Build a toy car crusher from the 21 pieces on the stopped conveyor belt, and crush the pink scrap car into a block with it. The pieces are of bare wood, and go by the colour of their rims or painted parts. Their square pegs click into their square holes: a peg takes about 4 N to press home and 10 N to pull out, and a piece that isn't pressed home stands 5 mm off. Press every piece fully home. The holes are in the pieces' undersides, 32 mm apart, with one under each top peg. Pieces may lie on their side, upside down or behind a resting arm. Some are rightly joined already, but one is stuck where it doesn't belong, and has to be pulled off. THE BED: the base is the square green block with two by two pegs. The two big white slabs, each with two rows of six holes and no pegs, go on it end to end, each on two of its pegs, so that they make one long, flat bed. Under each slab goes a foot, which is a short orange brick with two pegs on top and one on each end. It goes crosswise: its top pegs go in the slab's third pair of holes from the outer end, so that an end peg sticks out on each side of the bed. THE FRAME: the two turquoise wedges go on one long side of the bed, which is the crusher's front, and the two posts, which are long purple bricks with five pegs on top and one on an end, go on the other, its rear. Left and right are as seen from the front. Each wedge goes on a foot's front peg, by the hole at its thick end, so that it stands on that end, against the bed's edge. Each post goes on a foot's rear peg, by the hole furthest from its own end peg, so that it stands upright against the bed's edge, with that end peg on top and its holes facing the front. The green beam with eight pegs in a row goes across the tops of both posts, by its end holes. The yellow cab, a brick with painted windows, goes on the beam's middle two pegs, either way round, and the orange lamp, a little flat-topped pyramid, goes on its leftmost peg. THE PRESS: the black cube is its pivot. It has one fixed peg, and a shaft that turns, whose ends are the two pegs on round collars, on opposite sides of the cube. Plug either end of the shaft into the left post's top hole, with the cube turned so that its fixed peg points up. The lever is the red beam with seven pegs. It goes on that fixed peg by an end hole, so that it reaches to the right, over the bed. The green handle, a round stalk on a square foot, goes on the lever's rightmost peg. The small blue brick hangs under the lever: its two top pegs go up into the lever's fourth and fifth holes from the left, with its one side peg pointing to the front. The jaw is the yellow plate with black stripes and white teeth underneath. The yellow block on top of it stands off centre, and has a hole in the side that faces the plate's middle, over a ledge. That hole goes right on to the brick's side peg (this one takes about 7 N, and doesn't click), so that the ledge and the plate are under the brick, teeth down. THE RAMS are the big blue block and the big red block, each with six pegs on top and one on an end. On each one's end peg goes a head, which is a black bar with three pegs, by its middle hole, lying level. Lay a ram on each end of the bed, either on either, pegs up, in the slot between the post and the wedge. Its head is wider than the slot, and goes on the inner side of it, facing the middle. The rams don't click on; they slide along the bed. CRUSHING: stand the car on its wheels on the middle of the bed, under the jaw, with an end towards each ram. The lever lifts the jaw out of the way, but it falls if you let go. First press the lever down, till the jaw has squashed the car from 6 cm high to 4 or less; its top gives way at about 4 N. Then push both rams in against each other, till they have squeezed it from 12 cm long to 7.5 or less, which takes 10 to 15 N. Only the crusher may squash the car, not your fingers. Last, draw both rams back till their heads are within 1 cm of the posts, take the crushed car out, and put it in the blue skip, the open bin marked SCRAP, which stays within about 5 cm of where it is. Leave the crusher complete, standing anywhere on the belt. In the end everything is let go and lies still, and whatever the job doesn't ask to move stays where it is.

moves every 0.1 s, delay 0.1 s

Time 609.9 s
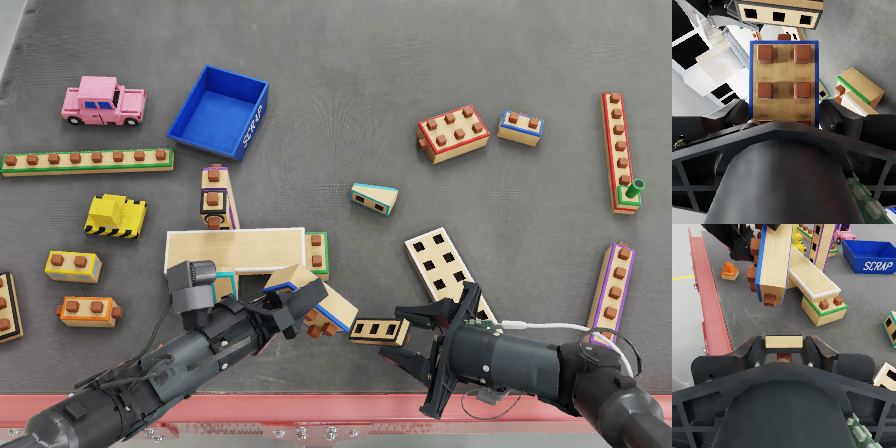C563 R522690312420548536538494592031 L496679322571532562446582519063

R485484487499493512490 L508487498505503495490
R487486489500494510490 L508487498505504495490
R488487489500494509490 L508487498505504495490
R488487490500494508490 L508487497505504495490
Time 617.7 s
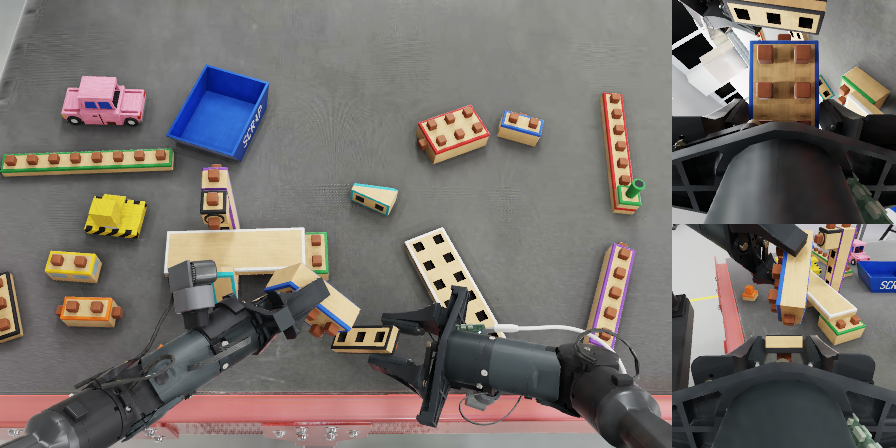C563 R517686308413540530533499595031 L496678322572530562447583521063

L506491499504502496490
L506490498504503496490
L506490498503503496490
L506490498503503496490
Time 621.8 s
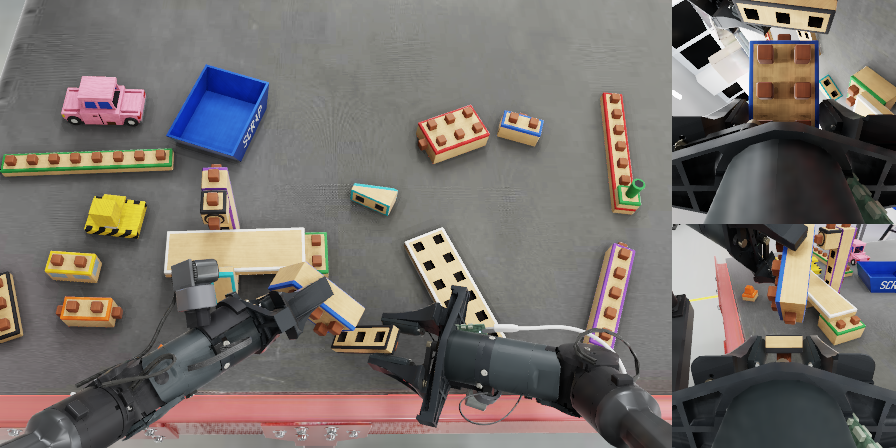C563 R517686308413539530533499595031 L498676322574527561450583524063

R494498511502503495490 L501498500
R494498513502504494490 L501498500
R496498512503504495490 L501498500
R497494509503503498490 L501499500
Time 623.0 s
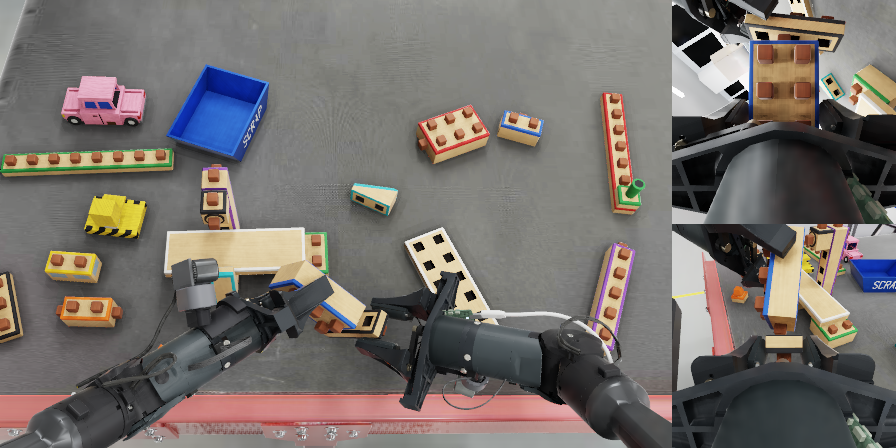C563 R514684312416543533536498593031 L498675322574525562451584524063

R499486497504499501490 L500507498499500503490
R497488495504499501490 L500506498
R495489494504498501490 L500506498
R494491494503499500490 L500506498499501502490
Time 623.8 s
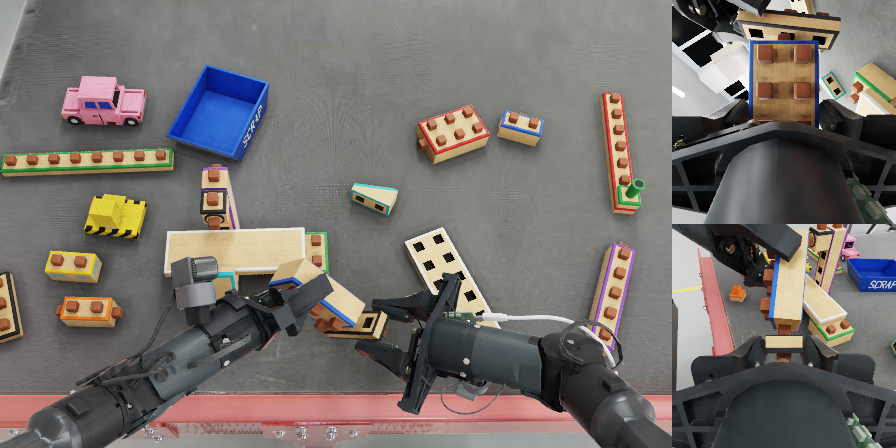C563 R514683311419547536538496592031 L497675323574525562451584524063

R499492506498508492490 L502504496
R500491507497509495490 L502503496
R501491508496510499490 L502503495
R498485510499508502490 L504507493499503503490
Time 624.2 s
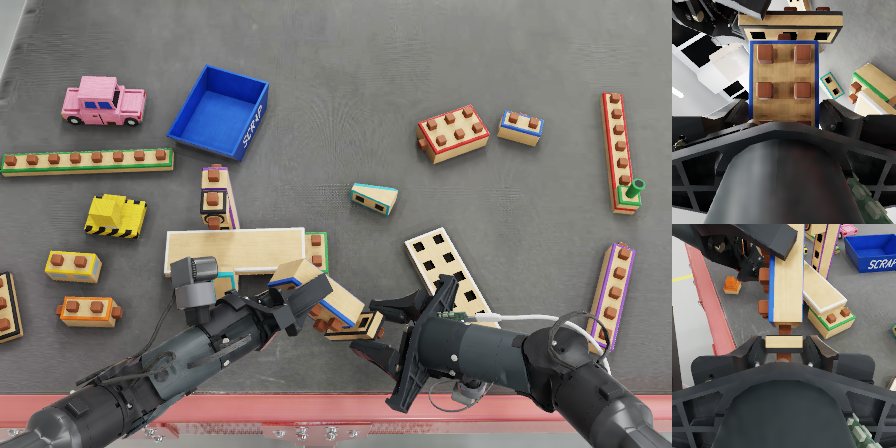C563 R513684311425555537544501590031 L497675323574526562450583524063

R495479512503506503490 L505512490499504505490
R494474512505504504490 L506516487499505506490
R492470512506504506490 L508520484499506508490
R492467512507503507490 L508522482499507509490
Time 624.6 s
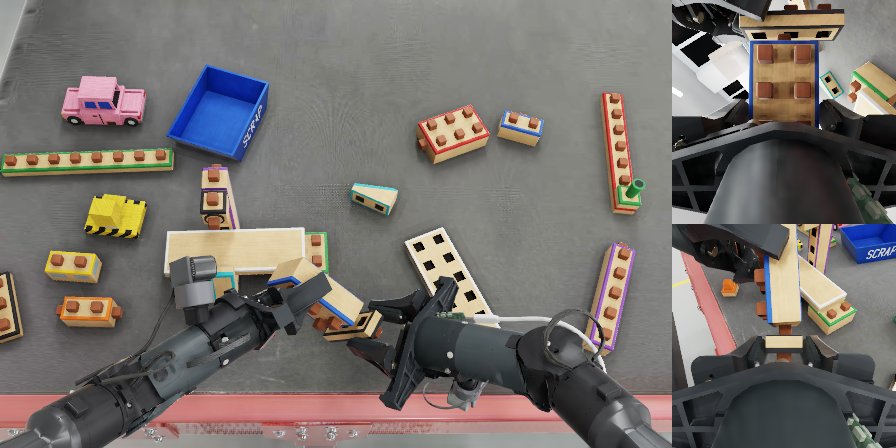C563 R513684311427557537548506587031 L497675323574526562450583524063

R491465512508503508490 L509524481498508509490
R491465511507502508490 L509524481498507509490
R491466511508502507490 L508524481498507509490
R491467511508502507490 L508525480498507509490
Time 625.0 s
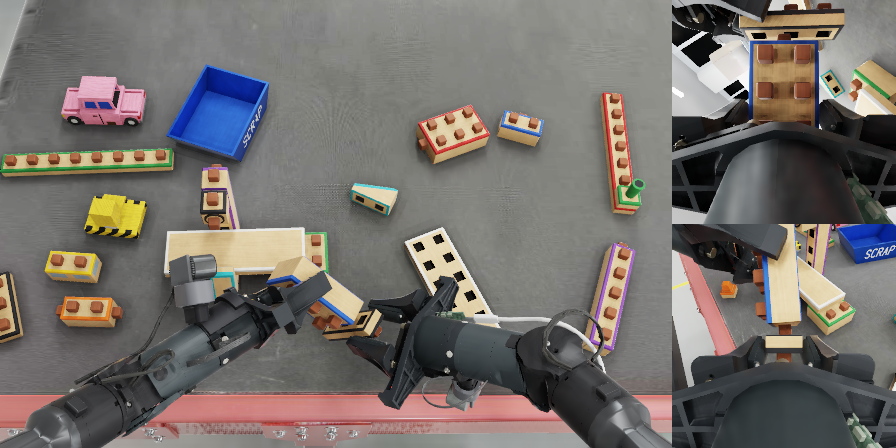C563 R513684312427557538549506587031 L497675323574526563450583525063

R491466510508502507490 L509524480498507509490
R494472510507501504490 L507519483498506507490
R496478509507501502490 L506516486498505505490
R497480509507501501490 L506513488498504504490
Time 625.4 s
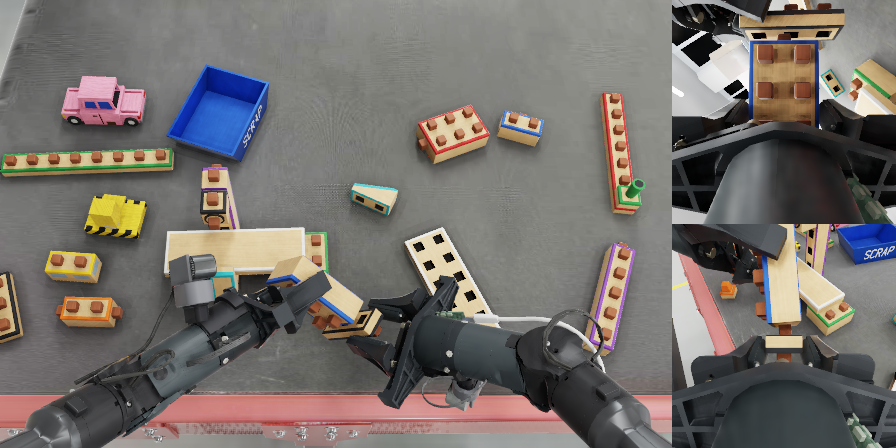C563 R513683312427557538549506587031 L497675323574526563450583525063

R498482509507501501490 L506512488498504504490
R499484508507501500490 L505510490498503503490
R500487508507501499490 L504507491498502502490
R501489508507501498490 L504505493499502501490
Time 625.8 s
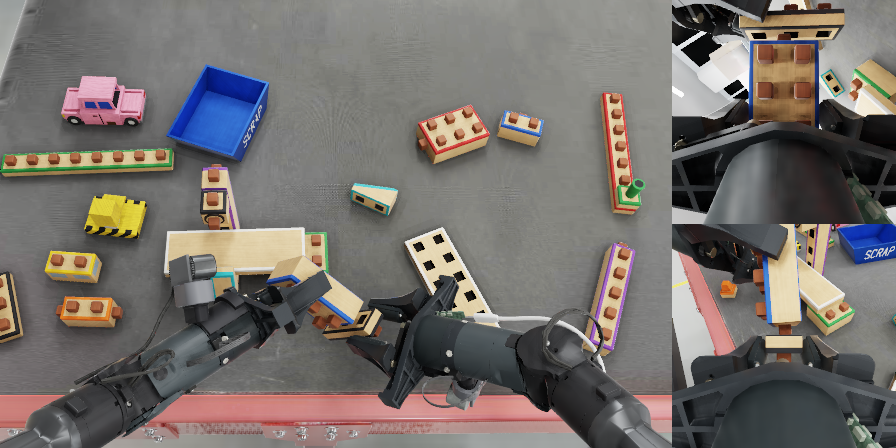C563 R513683312427557538549506587031 L497675323574526563450583525063

R503491507507501497490 L503503494499501500490
R503493508507501497490 L502502495
R503492508506501497490 L502502495
R503492508506502498490 L502502495
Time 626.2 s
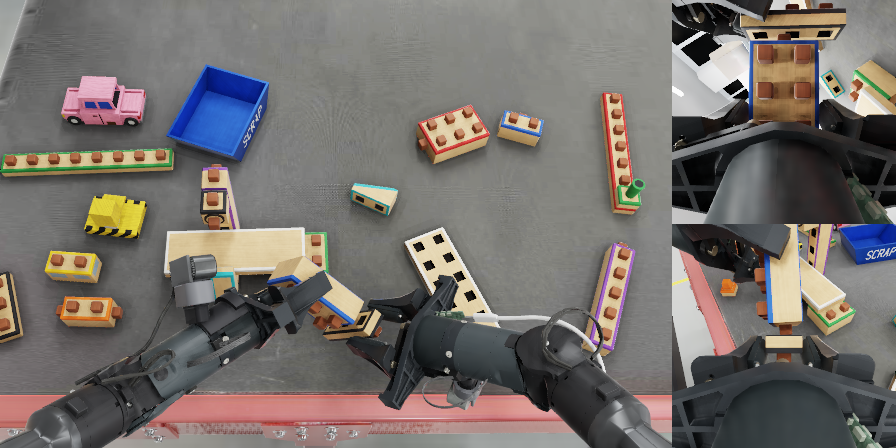C563 R513684312427557537548504588031 L497675323574525563451583524063

R503492508506502498490 L502502495
R503492508506502498490 L502502495
R503492508505502499490 L502502495
R503492508505503499490 L502502495
R503492508505503499490 L502502495
R503492508505502498490 L502502495
R503492508505502498490 L502502496
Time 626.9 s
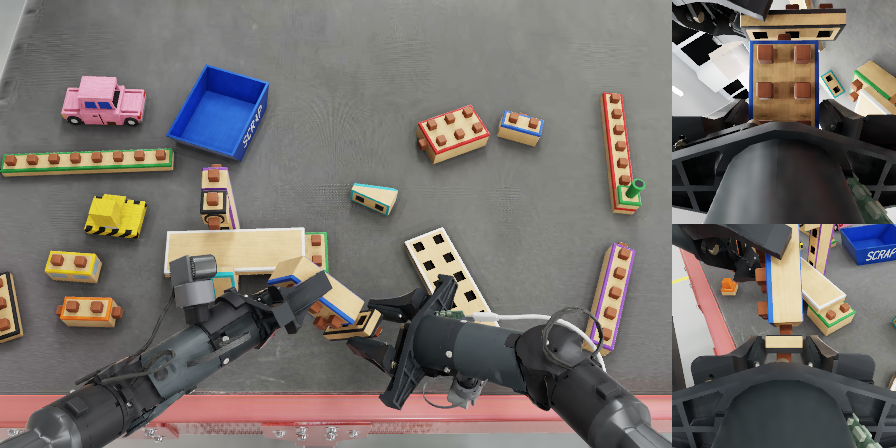C563 R513684311427558537547503588031 L497675323574526563451584524063

R503492508505503499490 L502502496
R502491509506503499490 L501502497
R502491509506503499490 L501502497
R503491509505503499490 L501502497
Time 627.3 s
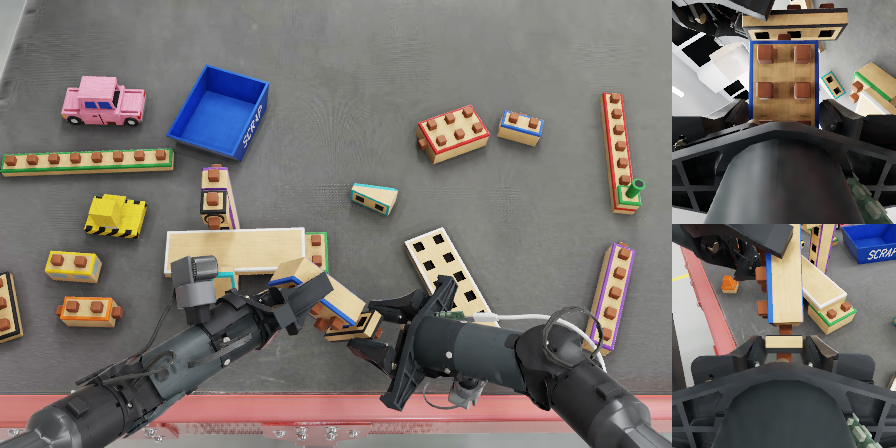C563 R513684311427558537547503588031 L498675323574526562451584524063

R503491509505503500490 L501502497
R502491509505504500490 L501502497
R502491509505503499490 L501502497
R503491509505504500490 L501502497
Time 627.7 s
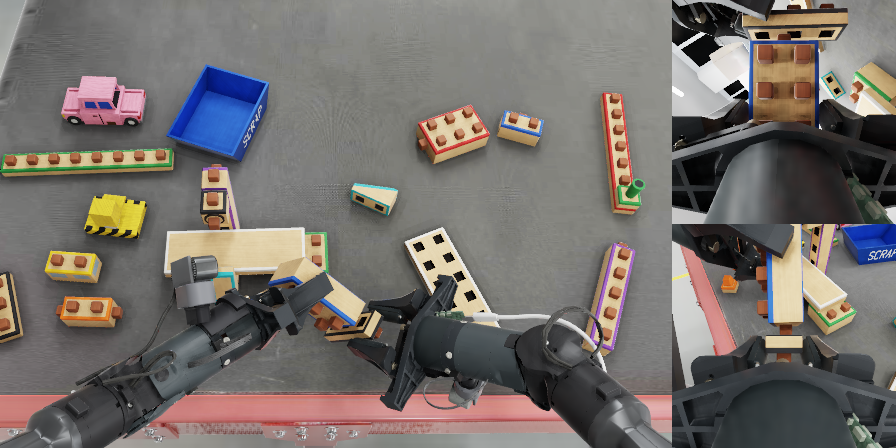C563 R513684311427558537547503588031 L498675323574526562451584524063

R502491509505504500490 L501502497
R502491509505503500490 L501502498
R502490509505504500490 L500501498
R502490509505504500490 L500502498
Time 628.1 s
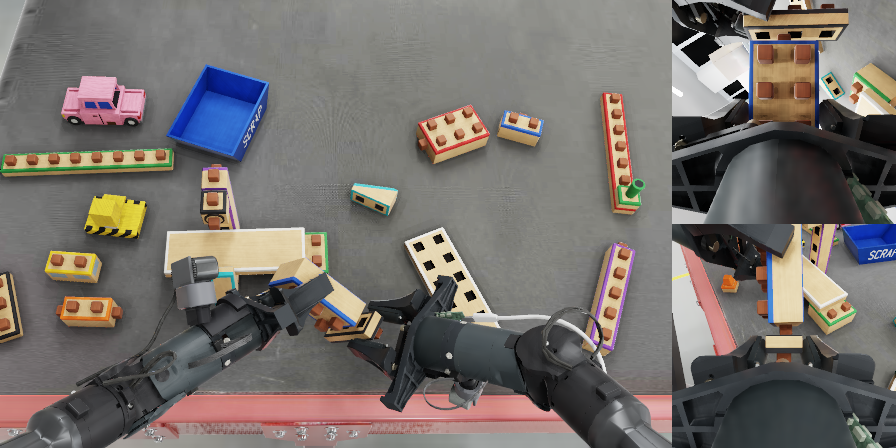C563 R513684311427558537546502589031 L498675323574526562451584524063

R502490509505504500490 L500501498
R502490510505504500490 L500501498
R502490510505504500490 L500502498
R503490509505504500490 L500502498
R503490509505504500490 L500502498
R503491510505504500490 L501502498
R507494507505504500490 L500502498
R510496505505504500490 L500501498
R512498504505503499490
R512498505505504499490
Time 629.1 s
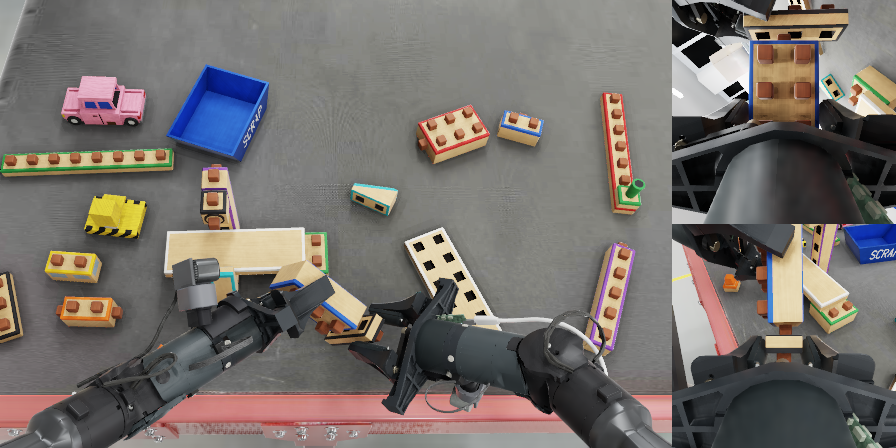C563 R513684310427557536546503589031 L498675322574526561451584524063

R512499505505504499490 L498500502
R512501503504504499490 L497500504
R511501503504503498490 L497499504
R509501504504502498490 L497499504
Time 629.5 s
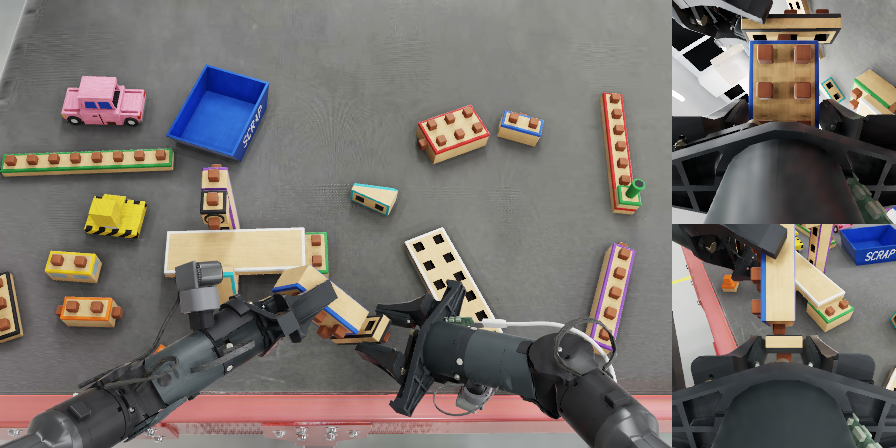C563 R516685310426556538547502588031 L499676321575527560450583525063

R507500505504501499490 L497498505
R506501505507497501490 L497498505
R505503505509493503490 L497498505
R504505504509492503490 L497498505
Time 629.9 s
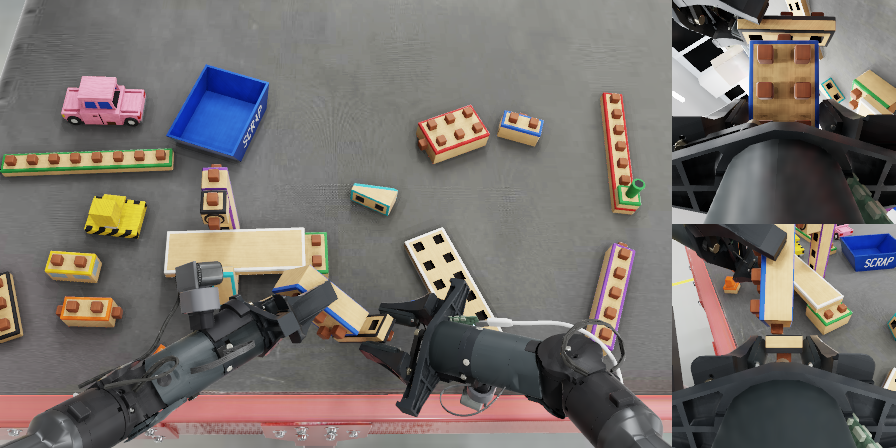C563 R516684311423552537543500590031 L499676321575527560450583525063

R503505503508492504490 L497498505
R503504502506494503490 L497498505
R502503501505496502490 L497498505
R501502500503498501490 L497498505
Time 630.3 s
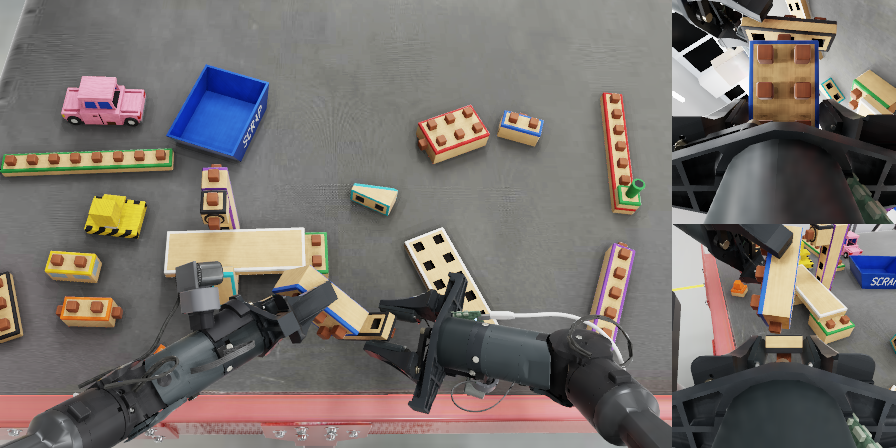C563 R517685312417545533534495594031 L499676321575527560450583525063

R501503500 L497498505
R501503500 L497498505
R502503500 L497498505
R502502500 L498498503
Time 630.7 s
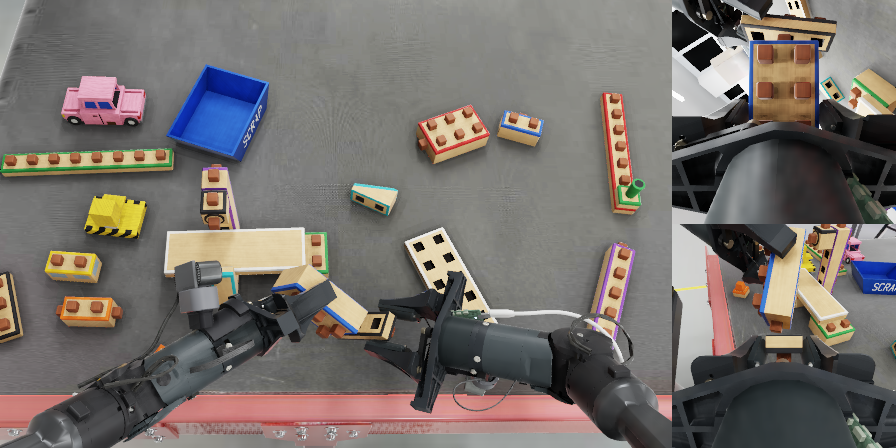C563 R517685312416544532533494594031 L498676321575527561450583525063

R501502500 L499498503
R501502499 L499498502
R501502499 L499498502
R501502499 L499498502
R501502499 L499498502
R501502499 L499498502
R501502500 L499498502
L499498502
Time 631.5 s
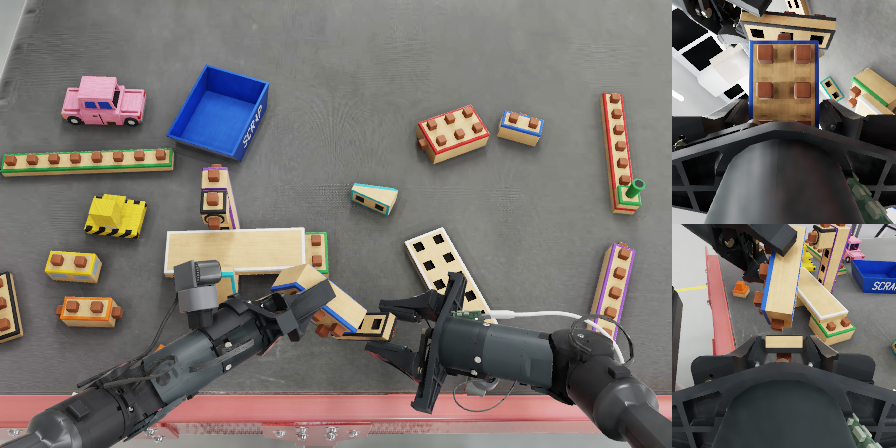C563 R517685312416544532533495594031 L498676321575527561450583525063

L499498502
L499498502
R499502498500502500490 L499498502
R496502496500503500490 L500498502
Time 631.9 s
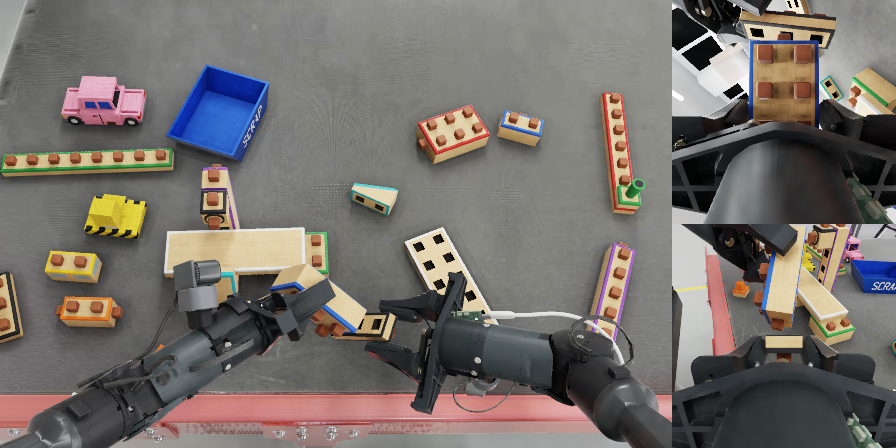C563 R517685312416544533534495594031 L498676321575527561450583524063

R495499499 L500499501
R494493501502502501490 L501500501
R494491503 L501501500
R495490503502500502490
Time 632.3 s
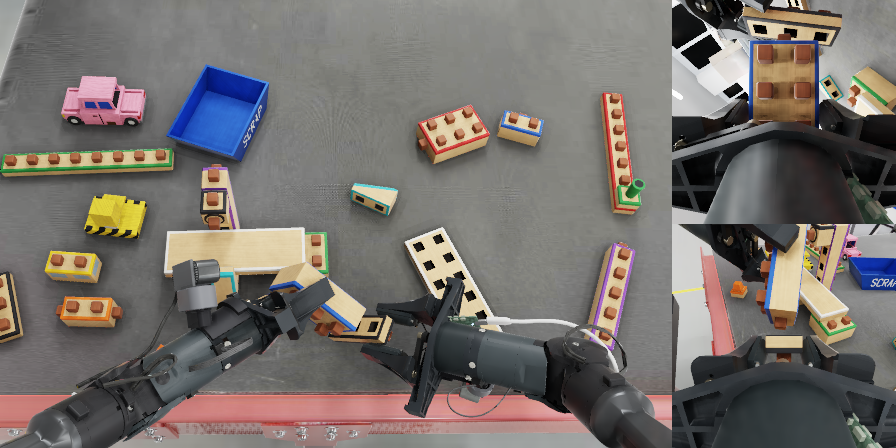C563 R516686311417544535537495593031 L498676322574527562450583524063

R497491503 L501503499500501501490
R498490503 L501504498
R499488501 L501505498
R500486500502500502490 L500506499499501502490
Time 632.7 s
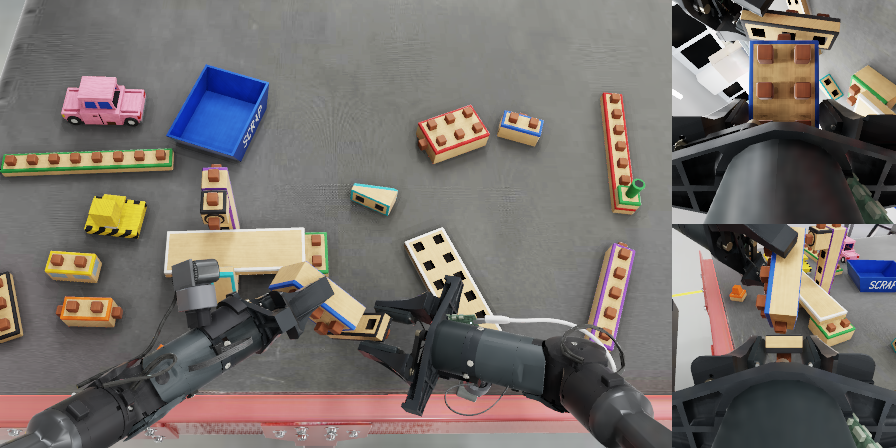C563 R515685312417543535537496593031 L498676322574527562450583524063

R499487498 L500505499
R498488495502498501490 L501505499
R496490493502497501490 L501504499
R494491492502497501490 L501503500500500501490
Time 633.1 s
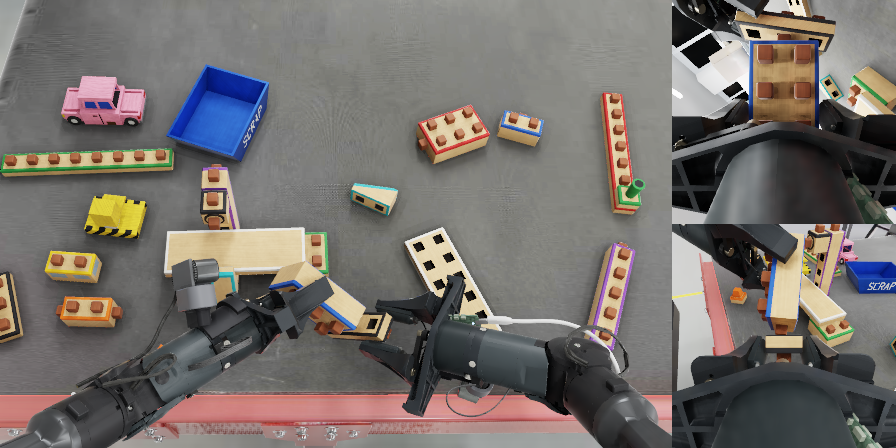C563 R515683311417543536538496593031 L498676322574526562451584524063

R493492493502498500490 L500504500
R493494494502498499490 L500504499
R494495498499501496490 L500504499
R495495501497503493490 L500504499501501502490
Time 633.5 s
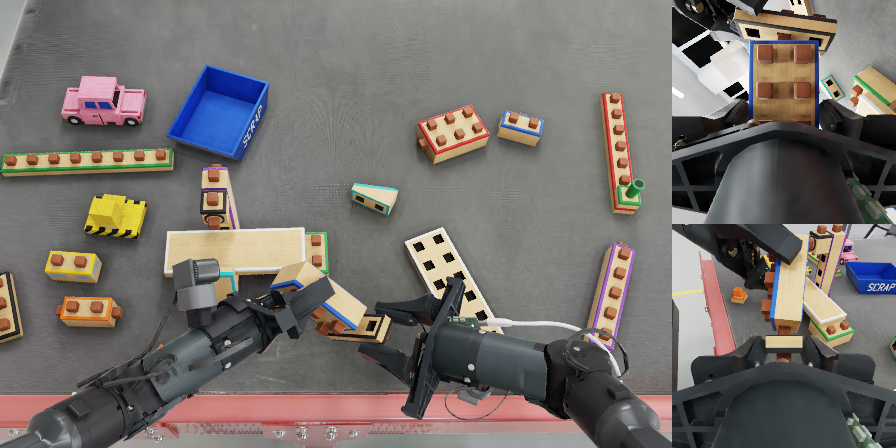C563 R515683310418545537539495592031 L498676322574526561451584524063

R497495504496506492490 L500503500
R499495507497508491490 L501502500
R501496508496509494490
R502496509495510497490
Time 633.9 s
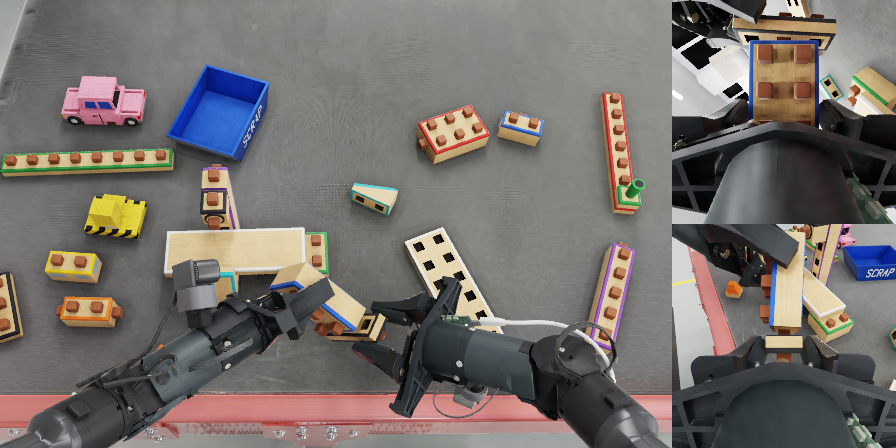C563 R514683310424552538544498590031 L498676322574527561450583524063

R503496508497507499490
R504496508501505498490 L502500499
R504495508503503498490
R504495508504502497490
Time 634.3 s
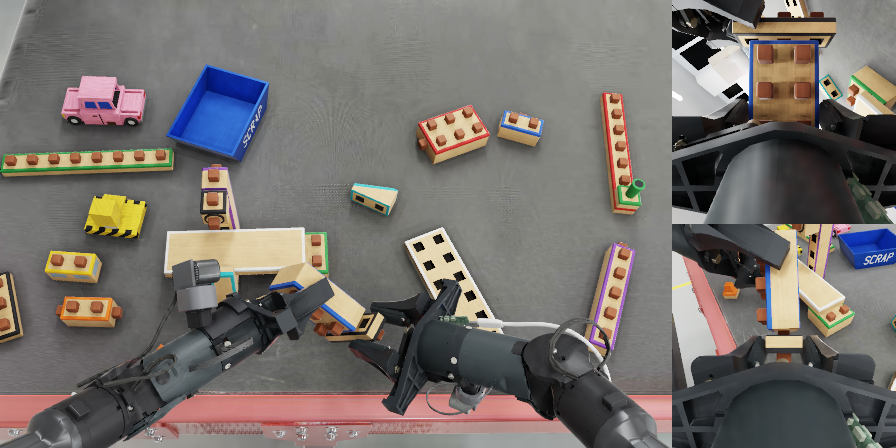C563 R513683310426555539548504587031 L498676322574527561449583524063

R504496508504502497490
R504495508504502497490
R504495508504502497490
R504495508504502498490
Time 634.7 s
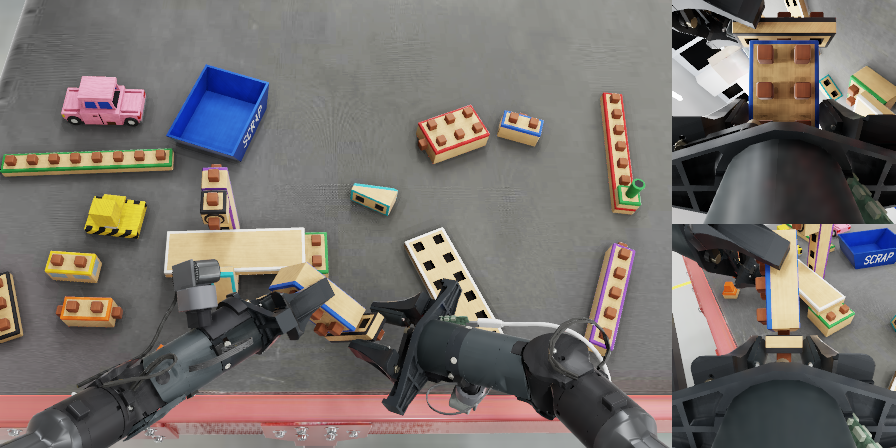C563 R513683310426555539548504587031 L498676322574527561449583524063

R504495508504502498490
R504495508504502498490
R503495507504502498490
R503495507504502498490
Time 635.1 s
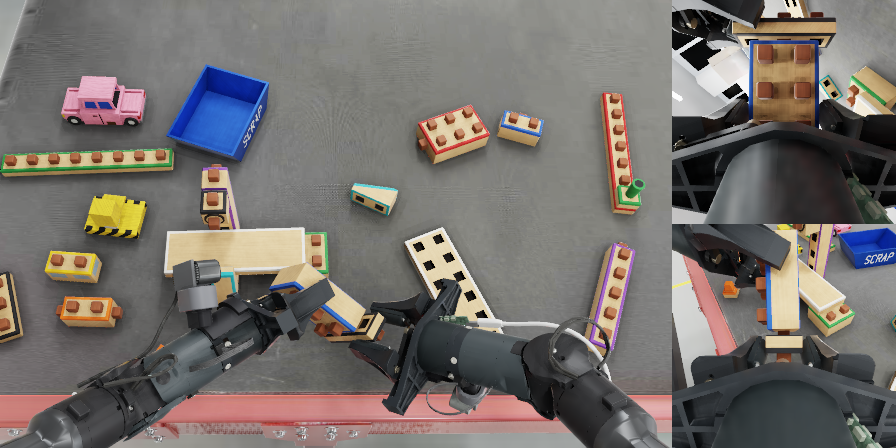C563 R513683310426555538548503588031 L498676322574527561449583524063

R503495507504502498490
R500489509504503500490 L502505496500502502490
R496482511504503502490 L504510493499503504490
R494477511504503504490 L505515490499505506490
R492471512505503507490 L505519487499506507490
R492469512505503507490 L505522486498506508490
R491467512505503508490 L506524484498506509490
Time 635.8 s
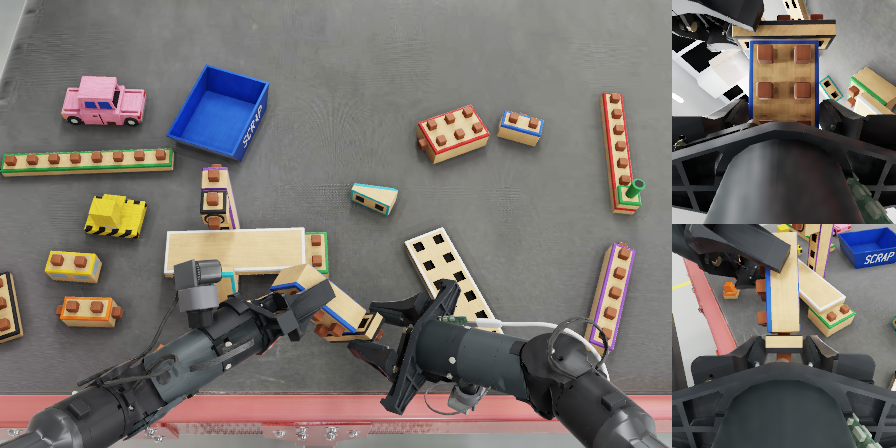C563 R513683310426555539549504587031 L498676321574527561449582525063

R491467512505503508490 L505524484498506509490
R491468512505502508490 L505523484498506508490
R494474511505502505490 L504518488498504506490
R496479510505502503490 L503513491498503504490
R498483510505502502490 L503510493498502503490
R498483510505502502490 L503510494498502503490
R499486510505502500490 L502508495499501502490
R501489510504502500490 L501505497499500501490
R502491510504502499490 L501503498499500500490
R503493509505502498490 L500501499
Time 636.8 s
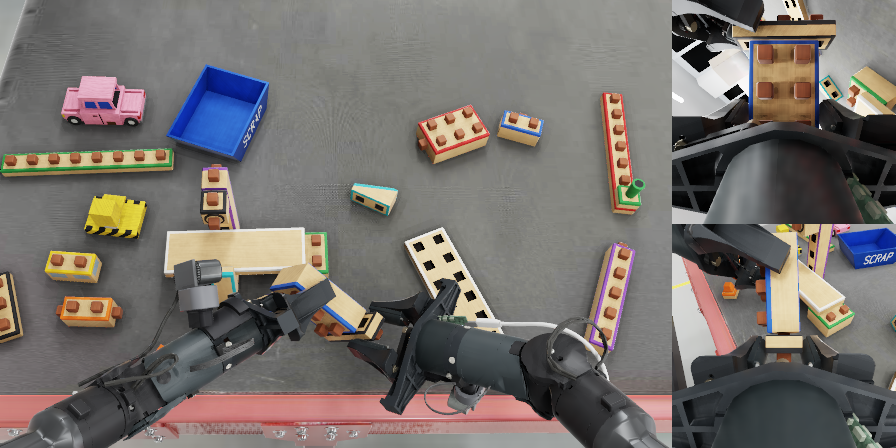C563 R513683311426555539549504587031 L498676322574527561449582525063

R503496509504502497490 L499498500499499499490
R504496509504502496490 L499498501
R503496508504502497490
R503495509504502497490
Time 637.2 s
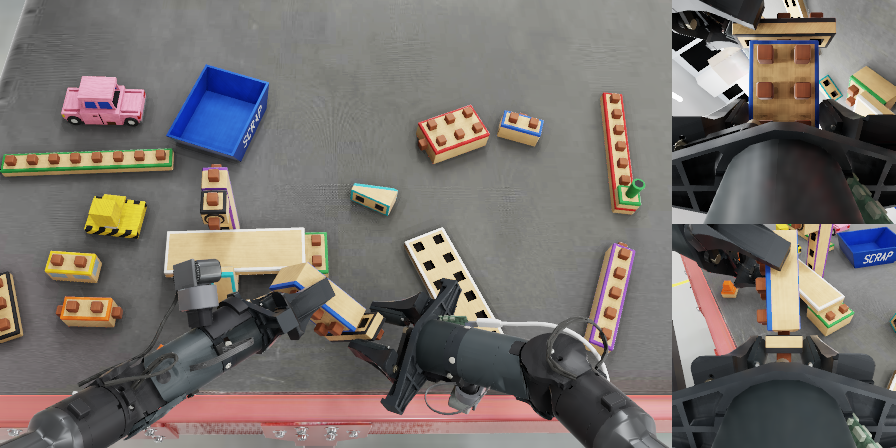C563 R513683311427556539549503587031 L498676322574527561449582525063

R503494509505502497490 L500498500
R503494509504502498490 L500498500
R503494509504502498490 L500498500
R503494509504502498490 L500498500
R503494509504502498490 L500498500
R503494509504502498490
R503495508504502498490
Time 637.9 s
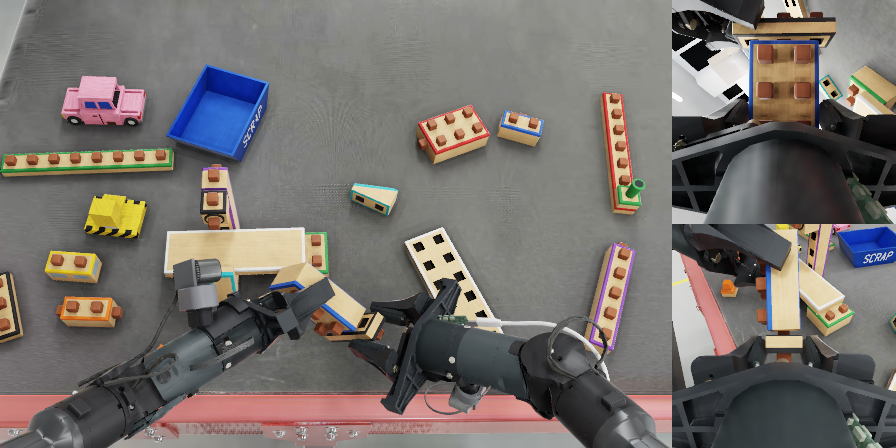C563 R513683311427556539548502588031 L498676322574527561449582525063

R502496507503502499490
R502497506503502499490
R503497506502502499490
R503497506502502499490
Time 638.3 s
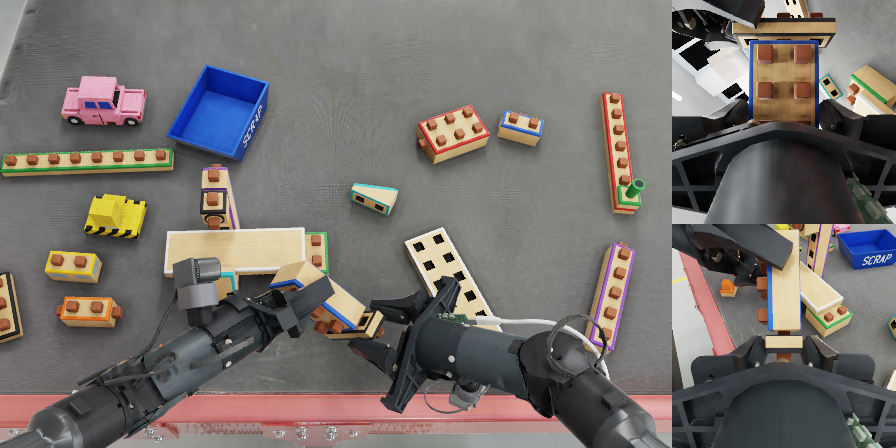C563 R513683311427556539548501588031 L498676322574527562449583524063

R502497506502502499490
R502497506502502499490
R503497506502503500490
R503497506502503500490
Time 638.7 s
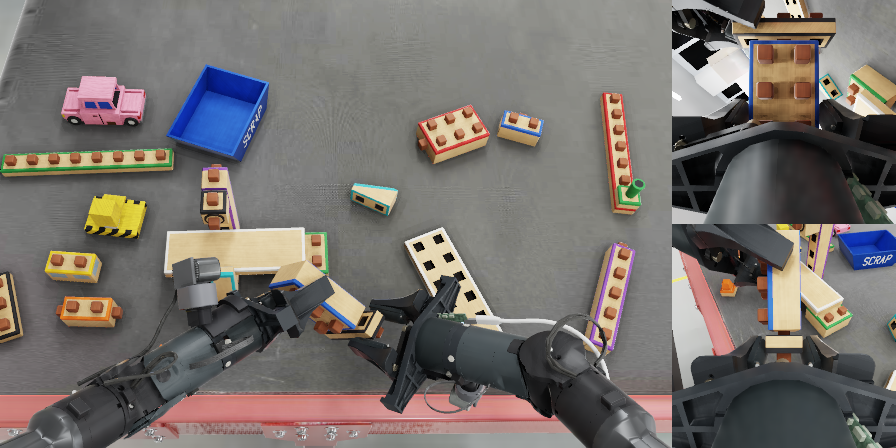C563 R513682311427556539548501588031 L498676322574527562449583524063

R503497506502502499490
R503497506502503499490
R503497506502503500490
R498488507502503504490 L503509493500503503490
R494478508502503507490 L505517487499505506490
R491471508503503510490 L507524483499507509490
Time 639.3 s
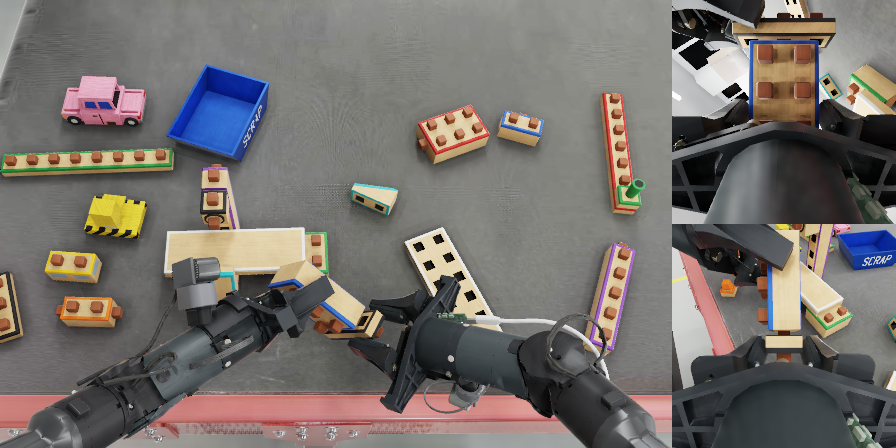C563 R513682311427556539548501588031 L498676322574527562449583524063

R489465508503503513490 L507530480498509511490
R488461509504502513490 L507533478498509512490
R487458509504502514490 L507537477497510513490
R488459509503502514490 L507536477498510513490
